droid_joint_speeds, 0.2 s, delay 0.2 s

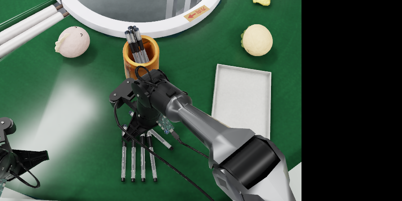R joints 37 128 -99 2 64 -12, 350 -14 26, 2 3 -100, -76 65 0, 23. L joints -14 75 -36 13 46 -38, 227 286 76, 23 12 -97, -30 95 5, 9. Camera 7 -9 850, 45 -1 -89, 0 -100 2

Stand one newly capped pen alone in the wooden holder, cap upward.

[0.00, 0.00, 0.00, 0.01, 0.01, -0.02, 0.78, 0.00, 0.00, 0.00, 0.00, 0.00, 0.00, 0.89]
